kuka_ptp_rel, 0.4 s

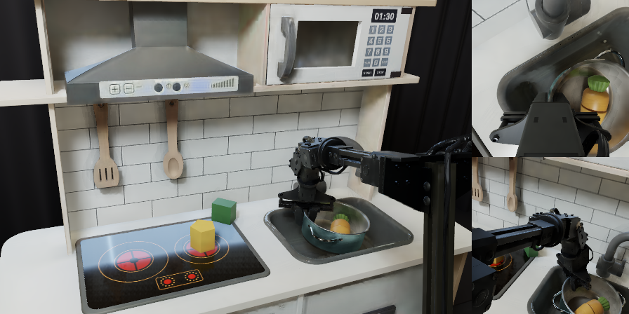R joints -11 16 0 -10 59 27, 383 -101 80, 23 -19 -96, -56 -83 3, 7. Camera -185 331 480, 83 -42 -38, -44 -90 4

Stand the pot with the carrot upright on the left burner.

PTP_REL {A1 9.75, A2 -3.90, A3 -3.18, A4 0.03, A5 7.27, A6 -1.29}
GRIP(0.0)
